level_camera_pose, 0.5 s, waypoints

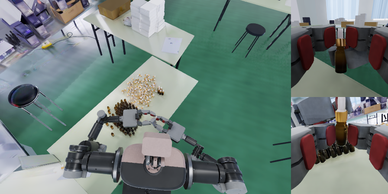R 84 1176 487, -85 -1 53, 51 26 82, 23. L 97 1129 487, 100 -5 5, 5 5 -100, 16. Camera 1300, 1 86 51, 100 -1 0
R521794372415499553551526582023 L524782372600495505505505400016

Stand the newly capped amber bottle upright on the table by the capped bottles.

R521794372416500554552526582023 L524782372600496505505505400048
